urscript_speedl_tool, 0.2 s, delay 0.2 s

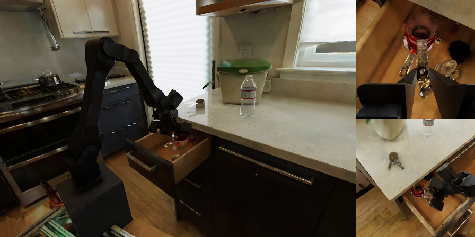R -50 404 718, 15 88 45, 96 -1 -29, 17. Camera 351, -3 40 92, 100 7 0

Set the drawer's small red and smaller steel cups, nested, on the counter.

speedl(in_tool([0.014, 0.033, -0.219, 0.00, -0.02, 0.01]), a=5)
rq_move(255)
